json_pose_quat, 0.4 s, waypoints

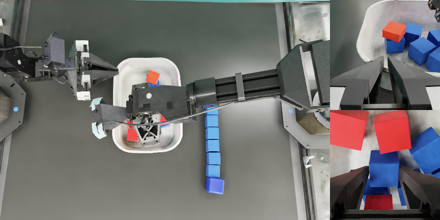R -29 22 35, 0 0 -100, 98 19 0, 29. L 97 118 75, 10 -97 -24, -99 -11 1, 0. Camera -137 -4 677, 21 -3 -98, 1 -100 4
{"right": {"position": [-0.029, 0.022, 0.035], "rotation": [0.002, 0.635, 0.773, 0.001], "gripper": 0.029}, "left": {"position": [0.097, 0.118, 0.075], "rotation": [0.414, 0.587, -0.524, 0.458], "gripper": 0.000}}

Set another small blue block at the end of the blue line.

{"right": {"position": [-0.028, 0.021, 0.096], "rotation": [0.006, 0.631, 0.776, -0.004], "gripper": 0.018}, "left": {"position": [0.095, 0.118, 0.070], "rotation": [0.411, 0.590, -0.531, 0.449]}}
